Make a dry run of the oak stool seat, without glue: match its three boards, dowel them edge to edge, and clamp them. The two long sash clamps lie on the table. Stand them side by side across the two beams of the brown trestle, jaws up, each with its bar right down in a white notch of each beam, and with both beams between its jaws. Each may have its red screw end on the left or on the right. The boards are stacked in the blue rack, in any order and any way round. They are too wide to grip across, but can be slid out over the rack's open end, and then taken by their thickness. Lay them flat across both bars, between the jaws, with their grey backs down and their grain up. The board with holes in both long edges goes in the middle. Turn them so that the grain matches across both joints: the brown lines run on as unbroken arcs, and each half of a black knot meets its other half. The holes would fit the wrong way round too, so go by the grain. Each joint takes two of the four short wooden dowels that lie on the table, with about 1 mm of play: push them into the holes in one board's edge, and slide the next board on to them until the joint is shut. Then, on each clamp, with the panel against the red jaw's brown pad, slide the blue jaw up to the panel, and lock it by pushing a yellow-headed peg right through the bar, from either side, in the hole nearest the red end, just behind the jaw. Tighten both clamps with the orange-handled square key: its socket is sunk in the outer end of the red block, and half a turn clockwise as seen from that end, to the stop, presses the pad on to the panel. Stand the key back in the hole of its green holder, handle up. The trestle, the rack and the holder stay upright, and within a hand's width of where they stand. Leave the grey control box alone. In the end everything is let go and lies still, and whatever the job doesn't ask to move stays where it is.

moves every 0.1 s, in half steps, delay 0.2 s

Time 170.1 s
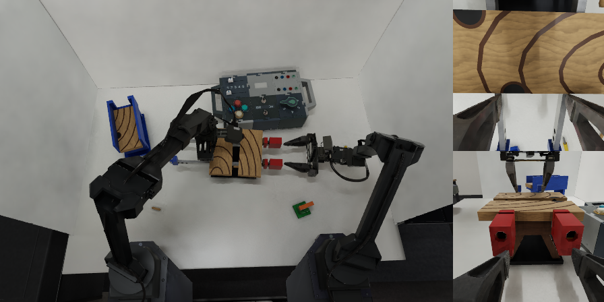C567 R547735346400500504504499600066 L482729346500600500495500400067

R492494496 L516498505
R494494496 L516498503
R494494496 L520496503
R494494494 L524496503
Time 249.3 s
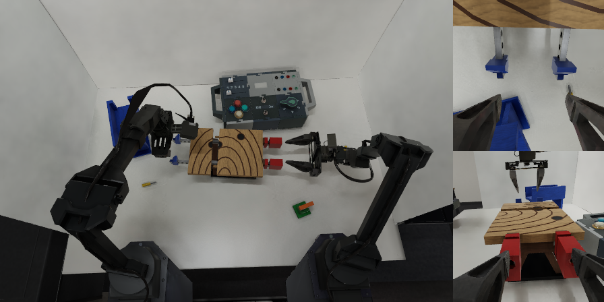C567 R548727344400497506506501600066 L449722347500600502495502400067

R506530502498498498500 L498504504
R506528502 L498502504
R506528502496498498500 L498502504
R506526502 L498504504
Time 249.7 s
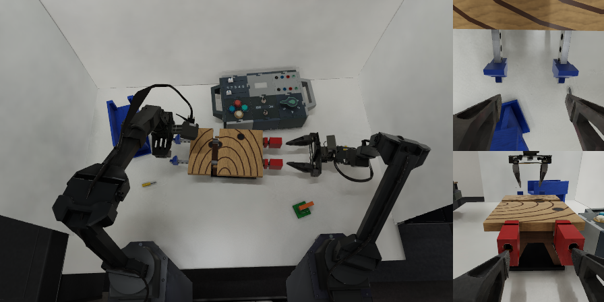C567 R549731345400499504504498600066 L449724347500600501494501400067

R504522500 L498502502498500500500
R502516500
R502512500 L498496502
R502510500 L498496504
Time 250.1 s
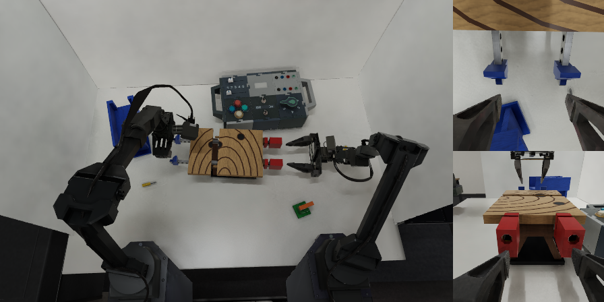C567 R550733345400500502502498600066 L449725347501600500494500400067

R502512500 L496494506
R500510500 L496496504
R500508500
R500504500
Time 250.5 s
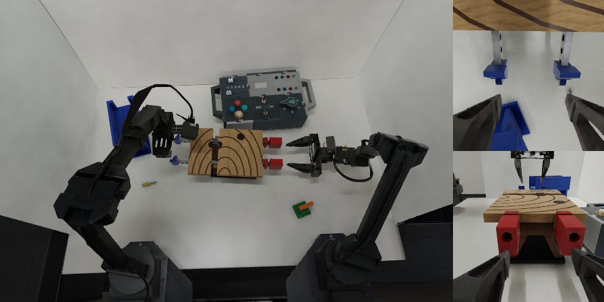C567 R550734345400500503503499600066 L449725348501600500494500400067

hold
hold
hold
hold
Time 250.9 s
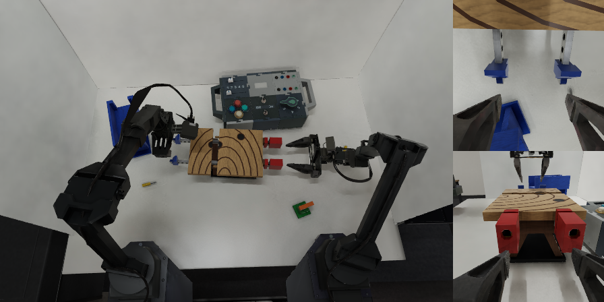C567 R550734345400500503503500600066 L449725348501600500494500400067

R494500500 L502514500
R488500501502500500500 L504528502
R482500499 L512532501
R478500499 L520528497
R476502497 L533518492
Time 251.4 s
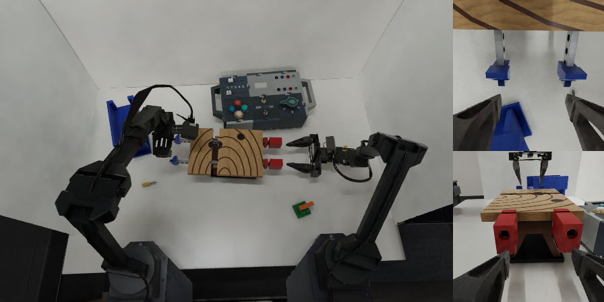C567 R549734346400500504504500600066 L449727349501600501494501400067

R476502497 L545512489
R482502495 L553508489
R486502493 L555504491
R492502494 L551504493
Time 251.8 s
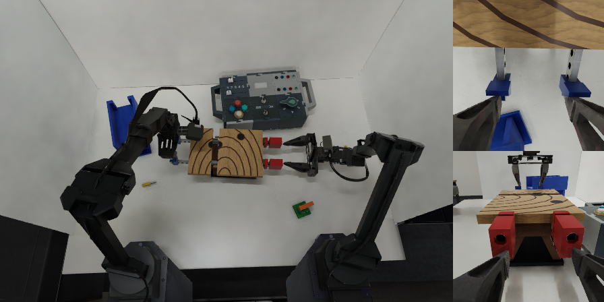C567 R547734346400500504504499600066 L454730348501600500495500400067

R492502494 L548502495
R492502494 L540502494
R492502494 L536500496
R494502494 L532500496
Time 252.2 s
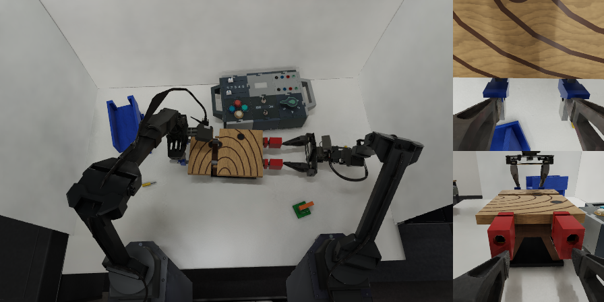C567 R547734346400500504504499600066 L460730348500600500495500400067

R496500496 L532500496
R498500496 L530500496
L530500496
L526500496
